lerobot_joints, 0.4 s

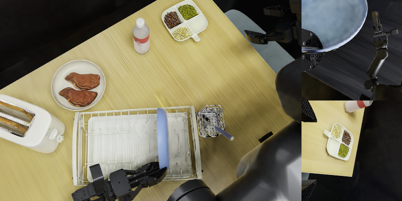R joints 35 -21 -21 -129 -16 37 22, 371 -345 207, 78 20 -59, 26 -97 2, 105. L joints 26 40 -4 -86 30 -12 -96, 133 196 195, -20 -98 -8, -89 15 43, 5. Camera 107 256 1056, 25 -17 -95, -56 -83 0
{"right_j1.pos": 35.5, "right_j2.pos": -20.9, "right_j3.pos": -21.4, "right_j4.pos": -128.9, "right_j5.pos": -16.3, "right_j6.pos": 36.5, "right_j7.pos": 21.6, "right_grip.pos": 100, "left_j1.pos": 25.9, "left_j2.pos": 39.7, "left_j3.pos": -3.7, "left_j4.pos": -86.0, "left_j5.pos": 30.0, "left_j6.pos": -11.9, "left_j7.pos": -95.9, "left_grip.pos": 5}

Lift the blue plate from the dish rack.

{"right_j1.pos": 35.5, "right_j2.pos": -21.1, "right_j3.pos": -21.3, "right_j4.pos": -128.9, "right_j5.pos": -16.6, "right_j6.pos": 36.4, "right_j7.pos": 21.3, "right_grip.pos": 100, "left_j1.pos": 31.6, "left_j2.pos": 48.5, "left_j3.pos": -4.7, "left_j4.pos": -95.8, "left_j5.pos": 37.7, "left_j6.pos": -10.7, "left_j7.pos": -89.0, "left_grip.pos": 0}
